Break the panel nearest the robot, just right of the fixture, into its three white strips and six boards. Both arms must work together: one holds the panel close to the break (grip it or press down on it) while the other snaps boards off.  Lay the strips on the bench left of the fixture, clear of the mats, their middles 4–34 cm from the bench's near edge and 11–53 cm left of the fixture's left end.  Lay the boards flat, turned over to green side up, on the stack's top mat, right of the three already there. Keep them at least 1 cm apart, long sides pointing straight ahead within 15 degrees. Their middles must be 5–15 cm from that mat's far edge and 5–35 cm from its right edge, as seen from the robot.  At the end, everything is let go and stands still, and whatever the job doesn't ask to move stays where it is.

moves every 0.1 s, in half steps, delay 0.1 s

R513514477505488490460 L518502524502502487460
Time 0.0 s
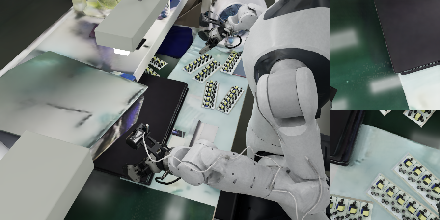C546 R538716559420560506508501600120e660691528 L475709401433555550560500580120e593699365

R525526454510478480460 L538502546506504473460
R531532441511472475460 L543496560508508472460
R531532439511470475469 L543498560506506473460
R532534443513472475482 L543498560505506471460e467488456
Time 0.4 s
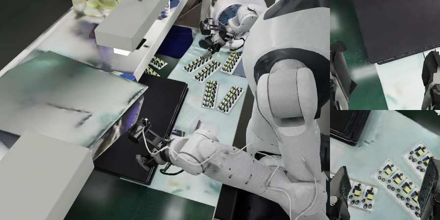C546 R543721551428570499492494600071e662688531 L483711410445565553560485579069e590699363

R531532441511472475493 L543496562507508470460e459482444
R529530442507470477500 L545502555505508471475
R529528446503468478500 L546500557505508471489
R529528446501468477500 L545498559507506470500e450488470
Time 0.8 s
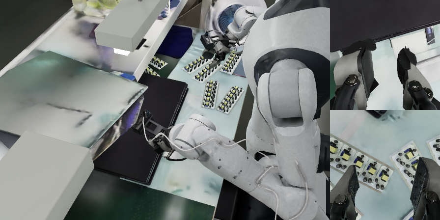C546 R550728538445583488467491594059e661683540 L494711423466573559557466575021e581698357

R526528451503470476500 L543498560508506472500e448482462
R524526452505470475500 L545504555503508472500
R526526451506472473500 L546502557505508469500
R524526452508474474500e441470576 L542500558507506470500e448492490
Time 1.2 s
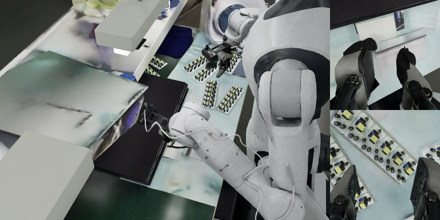C546 R554733529462591481449497586059e655680549 L503711434483575564551451571021e573697354

R524526452511472475500e430470575 L541502556507506470500e449488487
R529528453515472474500 L543504555505508471500
R528528451517474475500 L543502555505506471500
R521526447518476484500e437538502 L543500553508506472500e463498508
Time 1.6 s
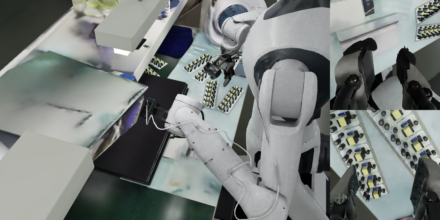C546 R562741518487598487432501574059e641679560 L513712447505573568539436566021e563696354

R515522449514478491500e432506524 L536500545505506477500e465494501
R517518461512480492500 L525504532503504482500
R515512474511484494500 L519502527503502484500
R510510478507486496500 L516500524502502487500e475490494
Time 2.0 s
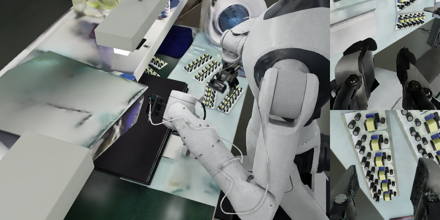C546 R565744509494600493424499565059e630681563 L519712454516569570532429563020e558696355

R508510485507488496500e448484521 L514498518501502491500e472482484
R505508490507492496500e453486517 L509504510498502494500
R504506492506492498500 L509502510500502494500
R503506491504494499500 L508500510e481484487
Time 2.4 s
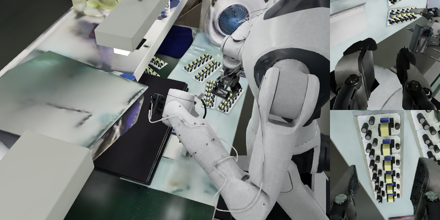C546 R567747506497600498419499559059e620679566 L522712458522567571528426562020e554694354

R503506491501496497500 L507500508503500495500e479478480
R504504492501496497500 L503504503
R504504492504496499500 L504504507499502496500
R504504492504496499500e470492506 L504500507
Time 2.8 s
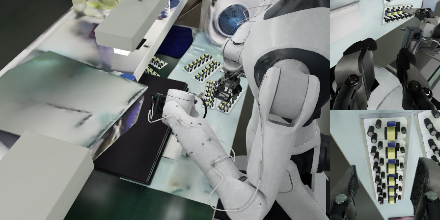C546 R568748503499600499418499557059e616679567 L524712460524566571526425561020e551692352

L504500505e483484487
L501500502e486484483
L499502496
hold
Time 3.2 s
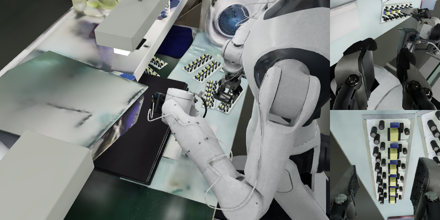C546 R568748503499600500417499556059e614678567 L524712460525566571525425561020e549690351

hold
hold
hold
R501520502
R501534504500498500500
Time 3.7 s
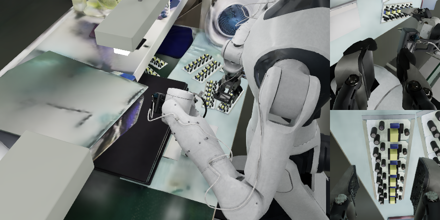C546 R568749503499600500417499556059e614678567 L524712460525566571525425561020e549690351

R508538506
R507522502
R506518500e487490506
R502518499e483490506
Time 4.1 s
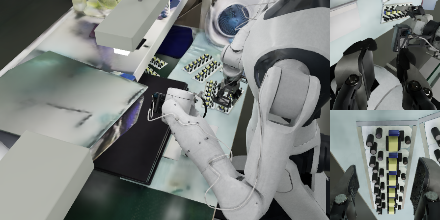C546 R569755503499600500417499556059e614679567 L524712460525566571525425561020e549690351

R499518504
R499514503
R501512502
R503512501
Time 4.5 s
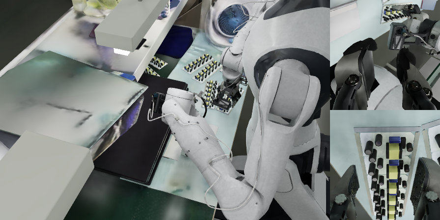C546 R568757504499600500417499556059e612678568 L524712460525566571525425561020e549690351

R504512499e489492504
R504512499e485492505
R499508503
R501504502
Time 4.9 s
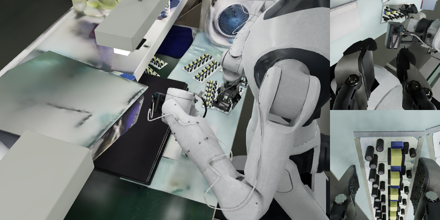C546 R569760504499600500417499555059e610677568 L524712460525566571525425561020e549690351

hold
hold
hold
R498500501500498500460
R500500500500498500460
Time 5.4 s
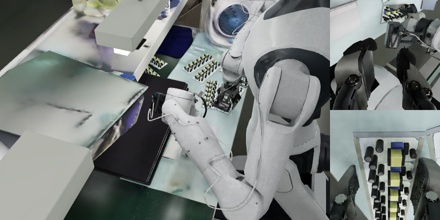C546 R569760504499600500416499555046e610677568 L524712460525566571525425561020e549690351

R500500500500500500460
R500500500500500500460
R500500500500500500460
R500500500500500500460
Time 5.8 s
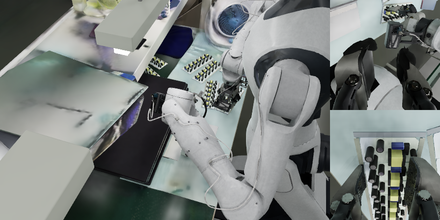C546 R569760504499600500416499555043e610676568 L524712460525566571525425561020e549690351

R492458494496498501490
R486416488492498502490
R459406471487496511490
R445418459481494513490
R435428450475492514490
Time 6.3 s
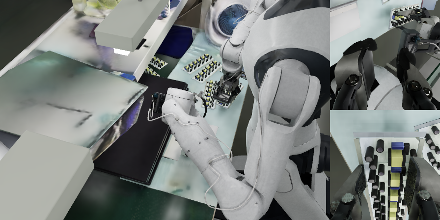C546 R564744498496599490415502553043e608673570 L524712460525566571525425561020e549690351

R427434444474492517490
R428440441474492517490e465486501
R428442439472490518490e466488500
R436452452475490514490
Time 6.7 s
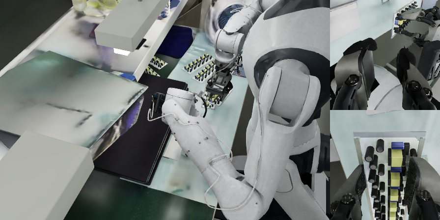C546 R552733488488595472412502547043e604672570 L524712460525566571525425561020e549690351

R442460458477494514490
R453468465480496511490
R455470464480494511490
R455470464478494511490
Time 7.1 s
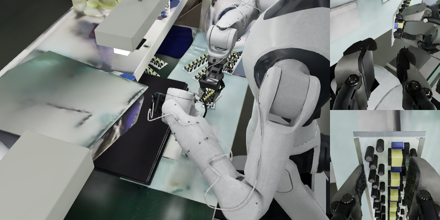C546 R540725478481587454409502541043e600672569 L524712460525566571525425561020e549690351

R460474469482494510490
R475484483489496506490
R478486484491498505490
R477486482491498505490
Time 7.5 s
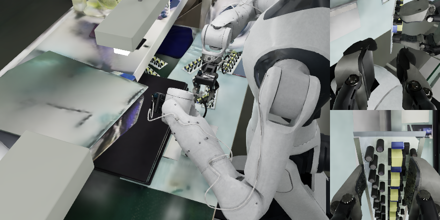C546 R535721474479581446408501538043e598673568 L524712460525566571525425561020e549690351

R480486483491498505490
R483490487491498505490
R486492490493498504490
R489494491
